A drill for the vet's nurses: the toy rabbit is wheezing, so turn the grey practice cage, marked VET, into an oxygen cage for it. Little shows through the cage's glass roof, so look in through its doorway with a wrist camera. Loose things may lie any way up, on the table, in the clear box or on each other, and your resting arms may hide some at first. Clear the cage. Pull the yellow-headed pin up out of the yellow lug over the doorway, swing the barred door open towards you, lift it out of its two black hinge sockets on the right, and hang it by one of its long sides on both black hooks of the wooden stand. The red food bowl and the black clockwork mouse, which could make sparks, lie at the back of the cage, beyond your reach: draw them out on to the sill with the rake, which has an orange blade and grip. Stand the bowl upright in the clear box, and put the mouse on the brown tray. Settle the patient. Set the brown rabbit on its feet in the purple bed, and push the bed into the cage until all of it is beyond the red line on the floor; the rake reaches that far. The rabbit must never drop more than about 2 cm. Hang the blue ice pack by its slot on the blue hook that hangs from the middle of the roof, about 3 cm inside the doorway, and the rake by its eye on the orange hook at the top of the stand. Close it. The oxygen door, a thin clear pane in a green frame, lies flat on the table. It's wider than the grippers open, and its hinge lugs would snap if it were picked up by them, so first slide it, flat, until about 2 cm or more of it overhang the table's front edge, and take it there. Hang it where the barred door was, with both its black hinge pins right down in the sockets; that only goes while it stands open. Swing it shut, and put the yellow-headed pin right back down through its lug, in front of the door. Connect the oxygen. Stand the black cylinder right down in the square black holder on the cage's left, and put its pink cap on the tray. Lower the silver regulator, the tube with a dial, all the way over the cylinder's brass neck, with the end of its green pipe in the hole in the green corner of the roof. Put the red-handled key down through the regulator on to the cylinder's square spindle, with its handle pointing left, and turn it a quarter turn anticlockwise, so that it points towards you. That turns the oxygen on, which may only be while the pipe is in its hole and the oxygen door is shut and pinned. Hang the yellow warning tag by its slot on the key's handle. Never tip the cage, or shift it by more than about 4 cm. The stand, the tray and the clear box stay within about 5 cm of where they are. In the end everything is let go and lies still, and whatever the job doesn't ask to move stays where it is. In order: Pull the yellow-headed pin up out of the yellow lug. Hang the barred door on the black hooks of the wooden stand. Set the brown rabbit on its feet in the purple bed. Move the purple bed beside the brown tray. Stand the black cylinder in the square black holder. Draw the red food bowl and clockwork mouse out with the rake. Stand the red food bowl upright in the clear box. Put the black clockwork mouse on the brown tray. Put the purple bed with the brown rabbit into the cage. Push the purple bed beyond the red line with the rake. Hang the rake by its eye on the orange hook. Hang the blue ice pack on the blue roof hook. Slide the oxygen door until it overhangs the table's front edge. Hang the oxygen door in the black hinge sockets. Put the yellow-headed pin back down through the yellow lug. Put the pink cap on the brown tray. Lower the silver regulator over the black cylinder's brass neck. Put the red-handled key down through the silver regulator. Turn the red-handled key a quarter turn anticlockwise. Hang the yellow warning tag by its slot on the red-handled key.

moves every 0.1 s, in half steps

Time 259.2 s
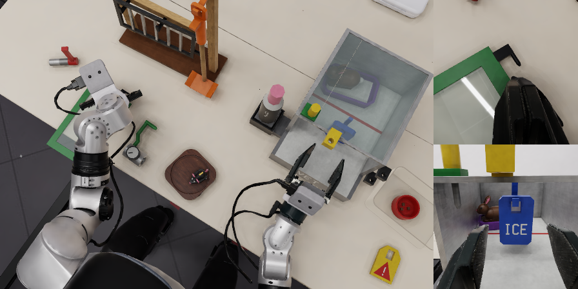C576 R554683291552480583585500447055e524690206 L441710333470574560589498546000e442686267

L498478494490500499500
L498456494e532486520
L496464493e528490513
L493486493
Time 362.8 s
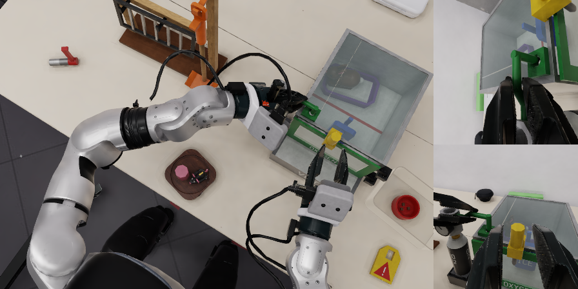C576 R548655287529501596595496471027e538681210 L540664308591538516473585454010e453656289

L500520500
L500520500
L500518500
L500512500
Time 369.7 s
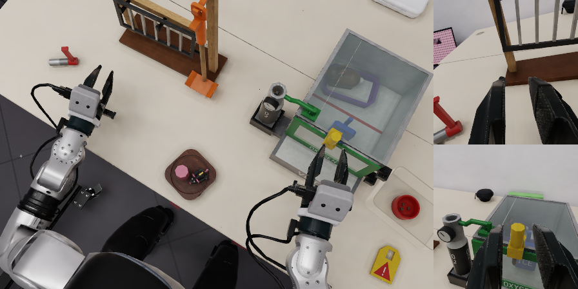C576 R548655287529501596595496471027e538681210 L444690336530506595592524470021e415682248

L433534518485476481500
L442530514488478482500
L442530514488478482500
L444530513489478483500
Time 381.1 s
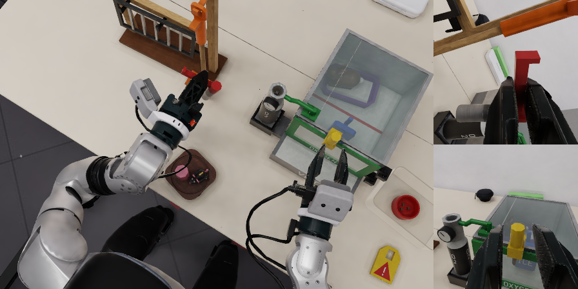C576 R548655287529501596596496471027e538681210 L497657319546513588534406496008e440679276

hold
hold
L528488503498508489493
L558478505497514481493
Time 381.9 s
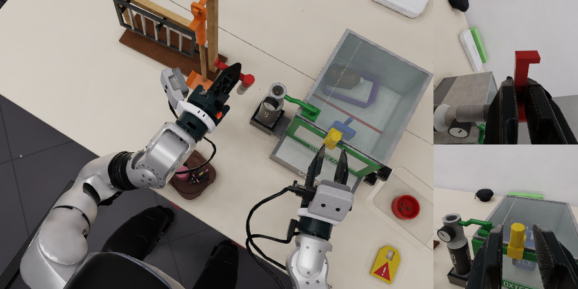C576 R548655287529501596596496471027e538681210 L512651320559506581517402495008e450677277

L559484509491514479493
L553486508492514481493
L549486506494512483493
L540488507496510486493
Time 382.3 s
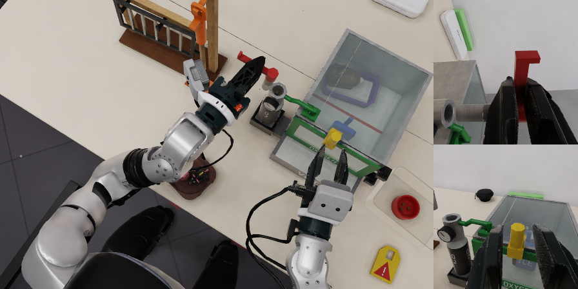C576 R548655287529501596596496471027e538681210 L521648321564502576506400498008e457676277

L534490504495508489493
L521500503497506492493e522508483
L514508500499504496493e516516477
L506512501
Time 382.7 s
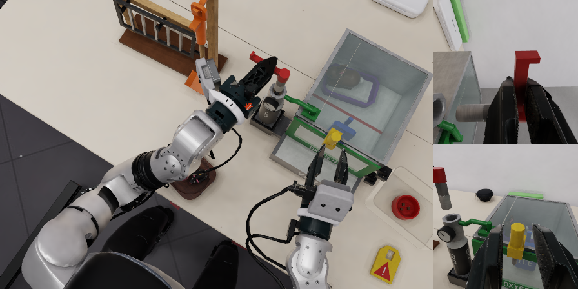C576 R548655287529501596596496471027e538681210 L525649321567501574501400500008e460677274

L502510503502500499493
L504512499
L506514498
L506510498501504497493e506512484
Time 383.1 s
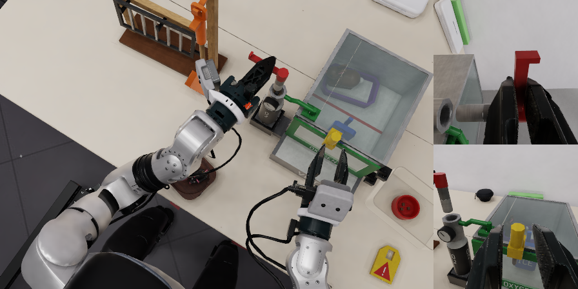C576 R548655287529501596596496471027e538681210 L525651322567501575501400500008e460678273

L505506497e507510486
L503498498
L500496500
L502498496
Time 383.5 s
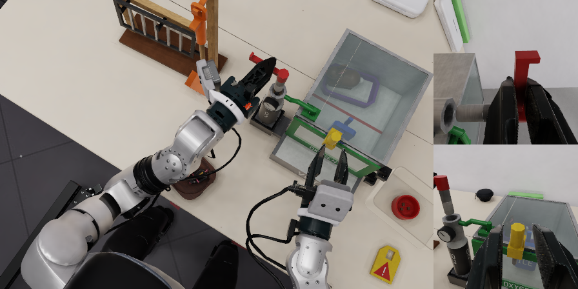C576 R548655287529501596596496471027e538681210 L526652322567500574500400500008e461679271

L504496495
L502498496
L502498496
L504498495
L504498495
L504498495
L502496496
L502498496
L502498496
L502498496
L502498496
L502498496
L502498496
L502498496
L502498496
L502498496
L502498496
L502498496
L502498496
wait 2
L502504496500500500493
L501510494498498501493
L499510496
L501510497
L501514497
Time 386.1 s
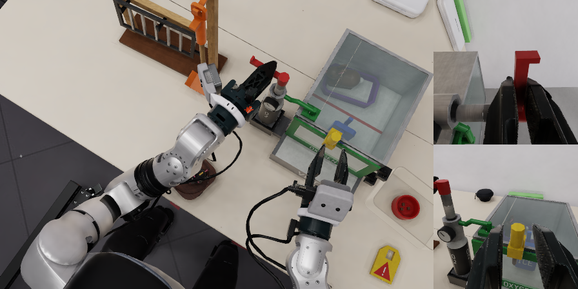C576 R548655287529501596596496471027e538681210 L526653321567501574501400500008e461680270

L500512500
L500514500
L502514499e505510485
L502516499e506510484
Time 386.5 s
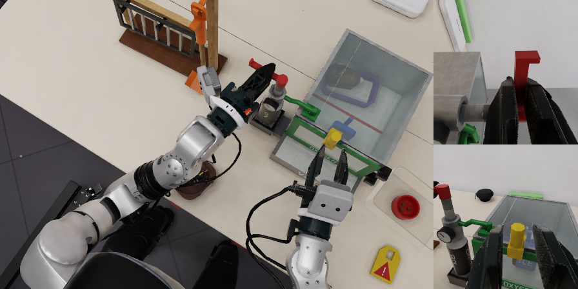C576 R548655287529501596596496471027e538681210 L526655321567500575500400500008e460681269

L501516502
L503516501
L501516502
L502516499
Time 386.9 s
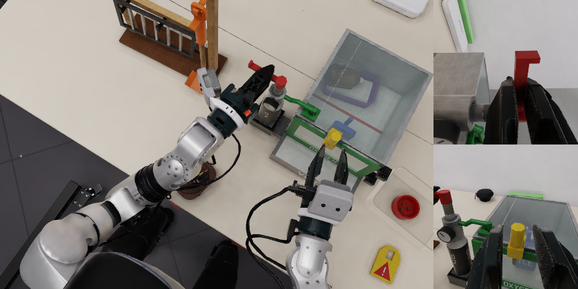C576 R548655287529501596596496471027e538681210 L526657321566500575500400500008e460682267

L502518499
L503516498
L503512498
L505506497
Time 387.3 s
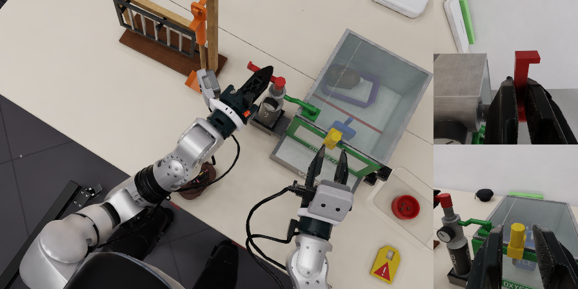C576 R548655287529501596596496471027e538681210 L525659321566500575500400500008e460683267

L505506497
L503506498
L503504498
L503504498
L505504497
L505504497
L505506497
L502504496
L502504496
L502504496
L505502497
L503502498
L503502498
L503502498
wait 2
L503502498
hold
L502500499500500500514
L502500499500500500513
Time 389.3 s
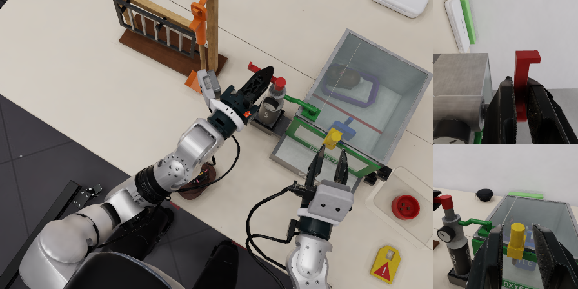C576 R548655287529501596596496471027e538681210 L526660321566500575500400500014e460683267

L500500500500500500510
hold
hold
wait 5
L491500489
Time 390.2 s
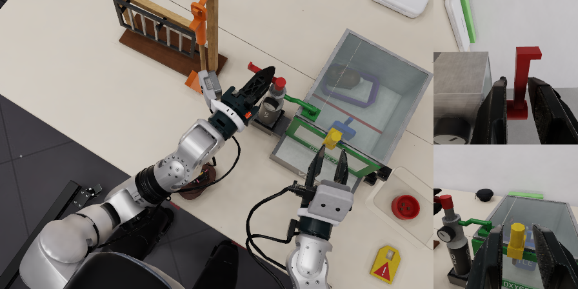C576 R548655287529501596596496471027e538681210 L526660321567501575500400500019e460683266

L482500480
L475498473
L476496470
L467494471509502503535
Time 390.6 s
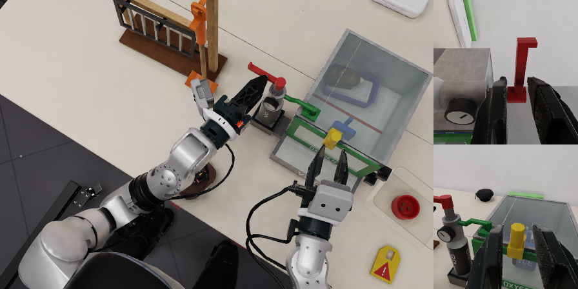C576 R548655287529501596596496471027e538681210 L522660317567501574501400500026e456685264

L458494472518506510535
L465494487530510516522
L481492500535514520500
L492494510535516520500
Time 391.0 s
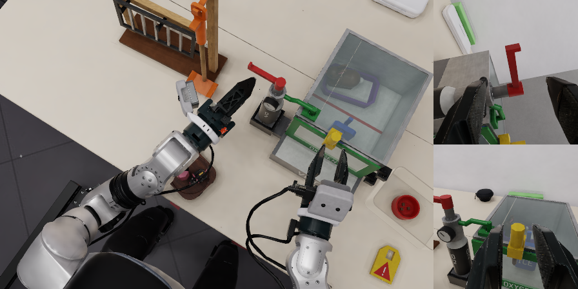C576 R548655287529501596596496471027e538681210 L517659315571495570511402481054e448686266

L489498517535514520500
L489500517535512520500
L490500514535512520500
L492498513535512520500
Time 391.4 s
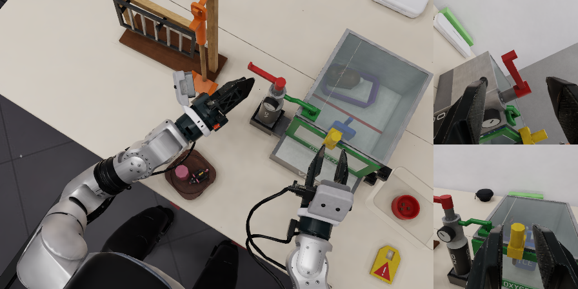C576 R548655287529501596596496471027e538681210 L516659317578490562521411459054e440683271

L492498513535512520500
L493496512535512520500
L494496509535512520500
L494496506538510521500
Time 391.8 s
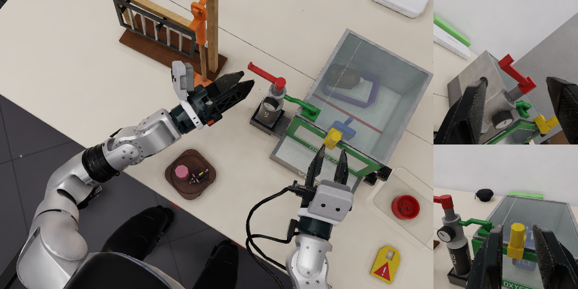C576 R548655287529501596596496471027e538681210 L515659318584488553526423442054e436679275

L496500505538510521500
L494500506538510521500
L495498508538510521500
L494498509539510523500
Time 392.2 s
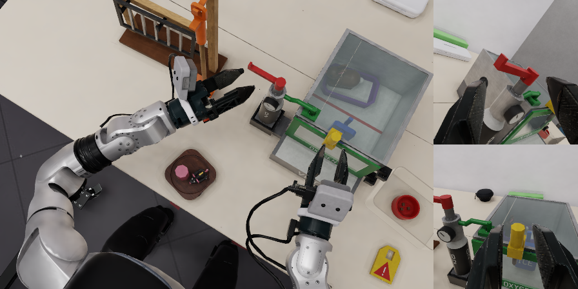C576 R548655287529501596596496471027e538681210 L515659317590488541529444422054e432674278

L494498509539510523500
L492498510539510523500
L494496509538510521500
L493496512539510520500
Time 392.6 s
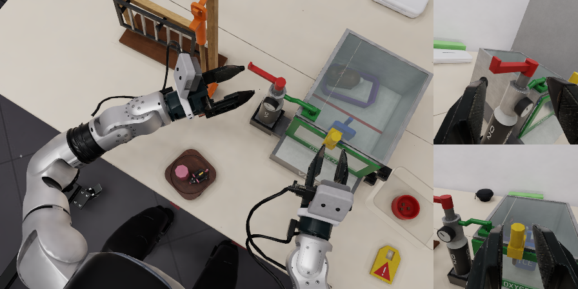C576 R548655287529501596596496471027e538681210 L516660316595492531527468409054e431669281

L493496512539510520500
L492496513539508520500
L492496513539508520500
L508494516530504516500
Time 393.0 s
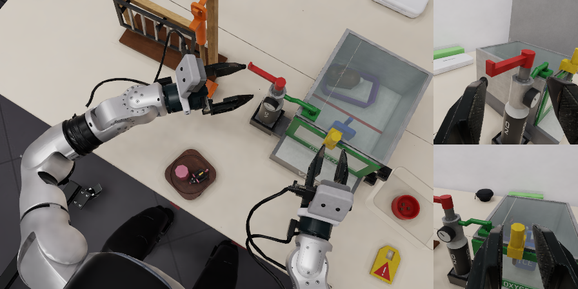C576 R548655287529501596596496471027e538681210 L516660316597498522522490403054e430665283

L524492522521502510500
L529494522509498503500
L523498521
L521498515
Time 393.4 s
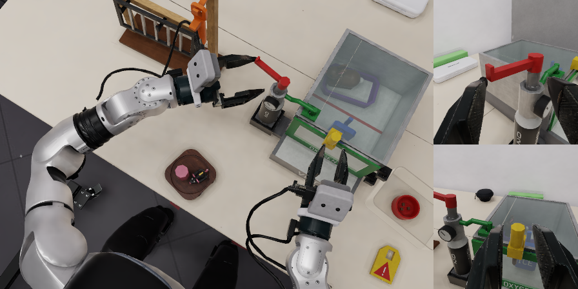C576 R548655287529501596596496471027e538681210 L521660319598500522522500402054e436664285

L524496511
L517496503
L511496498
L502492499501494497500
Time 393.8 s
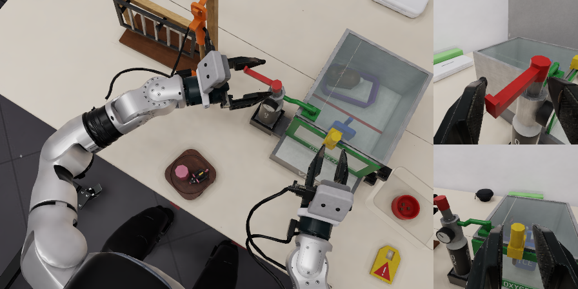C576 R548655287529501596596496471027e538681210 L524661318598502519519499402055e438664286

L492484510502480496500
L491484504502476496500
L489484505501474497500
L483482497501472494500
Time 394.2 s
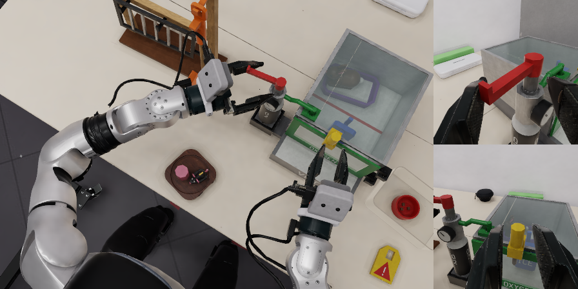C576 R548655287529501596596496471027e538681210 L524662317595502530530500404055e438665285

L479482485501470494500
L478482474501472494500
L480480465501476494500
L488482463499478496500
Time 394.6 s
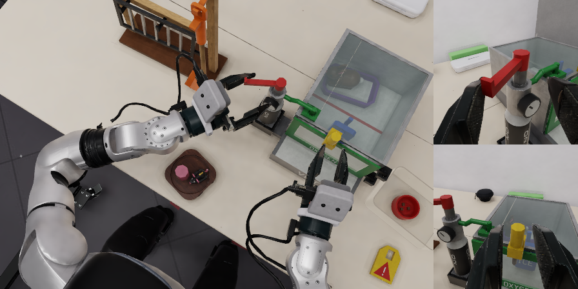C576 R548655287529501596596496471027e538681210 L521661312589501545545501411055e436669283

L497486459499478496500
L506492458499478498500
L511494462499480498500
L507494478502486499500
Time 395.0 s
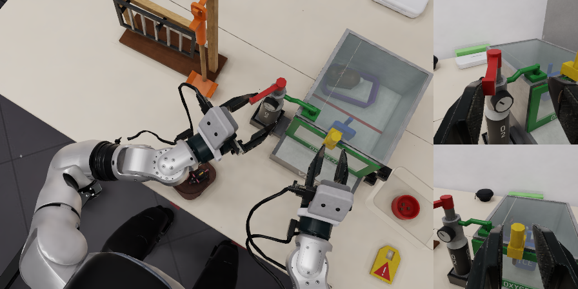C576 R548655287529501596596496471027e538681210 L523660303584501554554500416055e441672282

L507494488502486499500
L508492495502484499500
L512492492502484499500
L509494496502486499500
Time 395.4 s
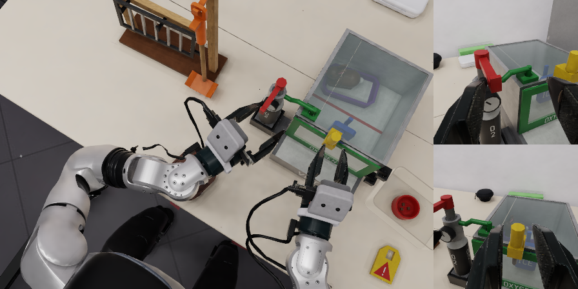C576 R548655287529501596596496471027e538681210 L526660300581501559559500419055e446673281

L507496500502486499500
L507496503502488499500
L508496505502488499500
L508496505502488499500
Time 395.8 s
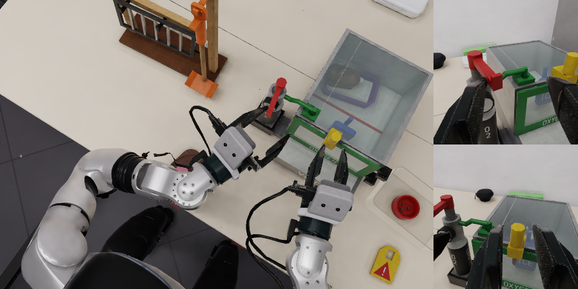C576 R548655287529501596596496471027e538681210 L528660298577501563563501423055e451674280

L504496507500490500500
L499496510500492500500
L498496508
L498498508
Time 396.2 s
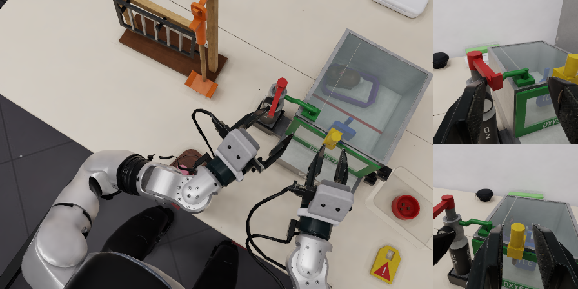C576 R548655287529501596596496471027e538681210 L528660298576501565565501424055e453674280

L498498508
L497496509
L497496509
L497494509
L498494508
L498496508
L497496509
L497496509
L497494509
L498494508
L498496508
L497496509
L497496509
L495494508
L497494507
L497494507
L497496507
L497494507
L498494508
L498496508
L497496507
L497494509
L497494509
L497494509
R514518481492502505534 L485494503
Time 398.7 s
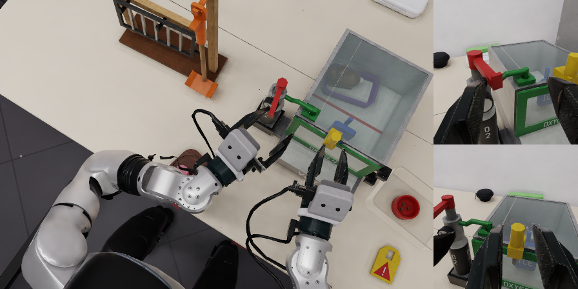C576 R549656286530502595595496470033e538681209 L528660298576501565565501424055e452674280

R529536460482504509534 L470496498
R538548444476504511521 L460496490
R537548443476504511500 L454496492499504498500
R537546443476504511500 L450496492499508498500
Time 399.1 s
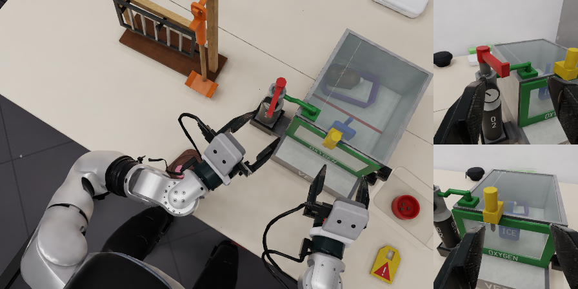C576 R555664277532517593595497468060e539680202 L522660297576501565565502424055e446674280

R537546443478504510500 L445496493499512498500
R539548443476504511500 L450496500499518496500
R541548442477506513500 L450494511499524496500
R541546442477506513500 L451492520499526496500
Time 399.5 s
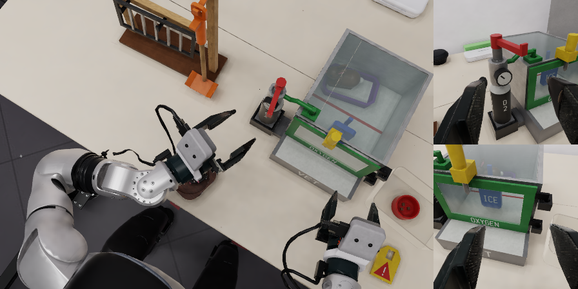C576 R561673267533533589594498466060e539678192 L513662298583503556556503417055e431672279

R541548442477506513500 L454486521498526494500
R543548441476506511500 L454486521499526491500
R544548443478506510500 L454486525500524493500
R547546441477508508500 L452486529501524494500
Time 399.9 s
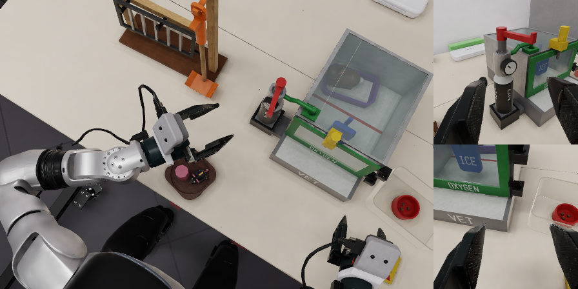C576 R567683257531548582593500464060e539674185 L505663300591503540540501409055e417665275

R548542442478508507500 L452484529501524494500
R549542439477508508500 L449486531501524494500
R549544439478508510500 L449486531503524493500
R549544439478510510500 L447486532503522493500
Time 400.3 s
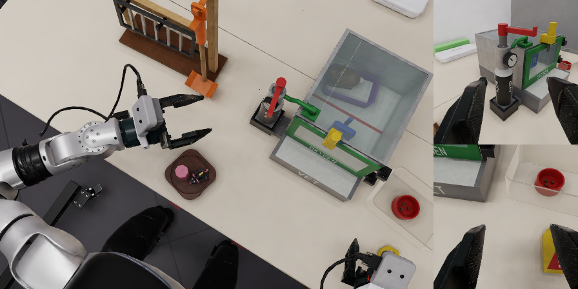C576 R574691247530562573592501461060e539669179 L497663303597503524524500403055e410660271

R547542443478508507500 L450486533501520494500e484470494
R533530459484506505500 L461486528502512496500e492476498
R529524464488506503500 L477488520
R524522467489504502500 L489492512
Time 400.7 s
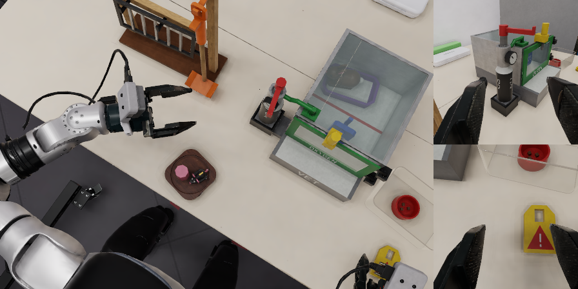C576 R579697240529569566591501458060e540665178 L492663305599501515515500401055e409657271

R526522466487504502500 L492492510
R522518471489504502500 L493494512
R520514475491504501500 L493492512
R517510479493504500500 L493494512
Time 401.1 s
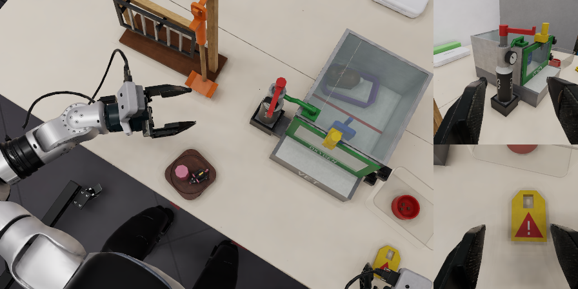C576 R581701236529574561590501457060e540664177 L492663306599501515515500401055e409657271

R517508482493502500500 L492492510
R515508483493502500500 L494492509
R515506483494502499500 L494492509
R515504483494502499500 L495492510
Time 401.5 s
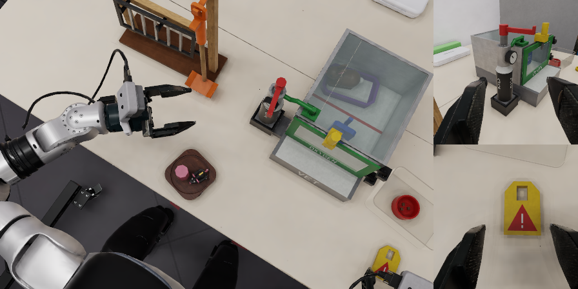C576 R583703234528576559590501457060e541663177 L492663306599501515515500401055e409657271

R513500487 L494492509
R511498491 L495492510
R508496495 L495492510
R508496495 L495492510
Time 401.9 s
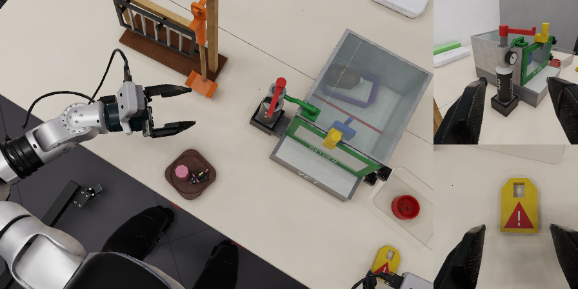C576 R583703233527577558590500457060e541662177 L492663306599501515515500401055e409657271

R508496495 L494494509
R508494495 L494494509
R508494495 L494492509
R508494495 L494492509
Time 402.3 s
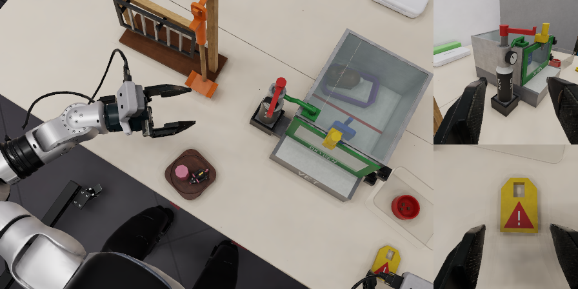C576 R583703233527577558590501457060e541662177 L492663306599501516516500401055e409657271

R508494495 L495494508
R508494495 L495494508
R508494495 L495494508
R507496496 L495494508
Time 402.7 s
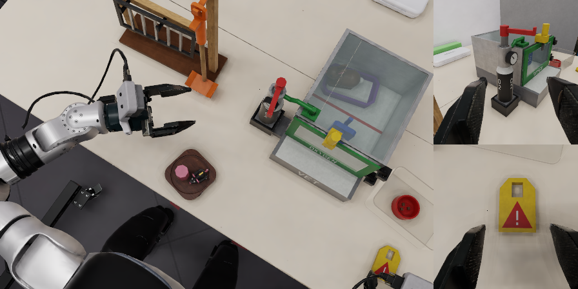C576 R584703233528577557590500456060e541662177 L492663306599501516516500401055e409657271

R505496497 L495494508
L495494508
L495494508
L495494508
L496494505
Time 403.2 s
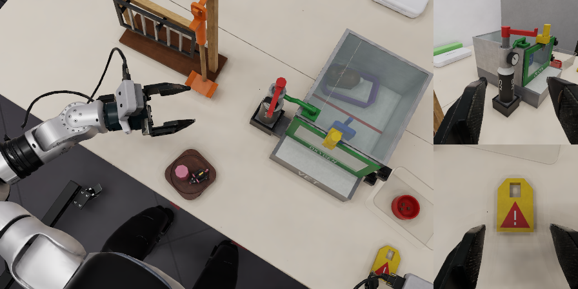C576 R584703232529577557590499456060e541662177 L491662306599500516516500401055e409657271

L498496504
hold
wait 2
R506516513500502500500
R511530524
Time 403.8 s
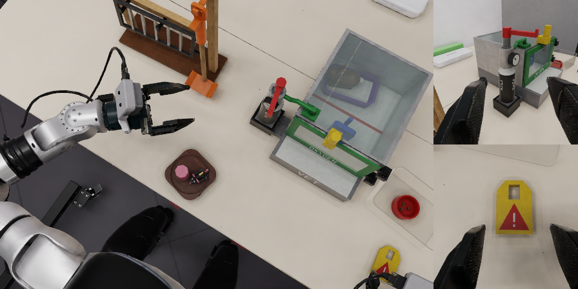C576 R585703234529576558590499456060e542662178 L491662307599500517517500401055e408656270

R512542530498504501500
R509548525
R506542520
R505536516
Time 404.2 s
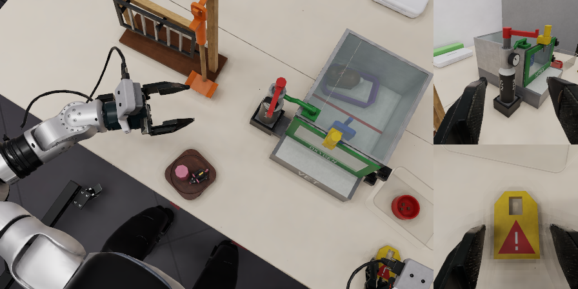C576 R587709238530577557589499454060e543666183 L491662307599500517517500401055e408656270

R501524509
R499514506
R496506505501500502460
R496504505501500502460
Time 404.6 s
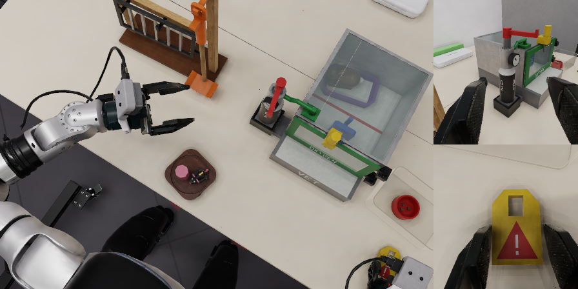C576 R588711239530577556589499454045e544667184 L491662307599500517517500401055e408656270

R494502506501498502460
R496502505501498502460
R496502505501498502460
R496502505500500500460
